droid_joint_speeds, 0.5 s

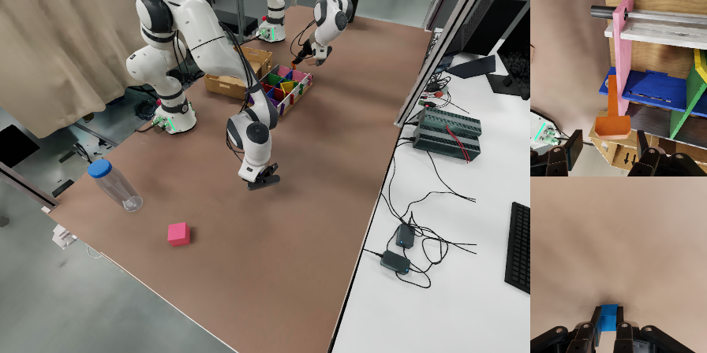R joints -8 31 -9 -117 15 137 16, 527 -664 18, -14 13 -98, -69 -72 0, 19. L joints -45 51 1 -61 -16 72 -44, 364 73 161, -63 26 -73, -9 -96 -27, 62. Camera 852 -1152 858, -30 50 -81, 88 48 -2

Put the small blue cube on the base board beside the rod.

[0.26, -0.38, 0.00, -0.25, -0.05, -0.09, 0.33, 0.99, 0.10, -0.52, -0.06, -0.71, 0.16, 0.44, 0.90, 0.61]
